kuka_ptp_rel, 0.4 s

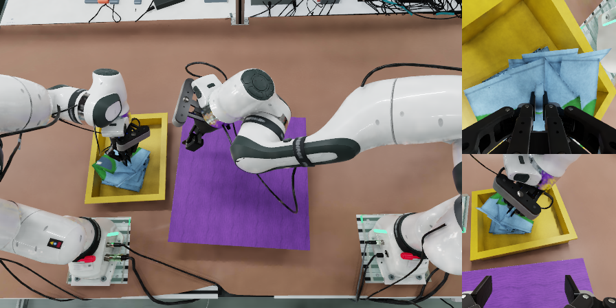R joints 41 19 26 -109 -2 159 -14, 299 169 279, 11 56 -82, 98 -19 1, 89. L joints -15 3 -1 -150 -3 122 113, 266 432 77, -51 11 -86, -66 60 46, 12. Camera -42 23 1043, 32 2 -95, -1 -100 -3

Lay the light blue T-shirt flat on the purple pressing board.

L: PTP_REL {A1 0.08, A2 0.05, A3 0.03, A4 0.23, A5 0.07, A6 -0.14, A7 0.05}
L: GRIP(0.0)
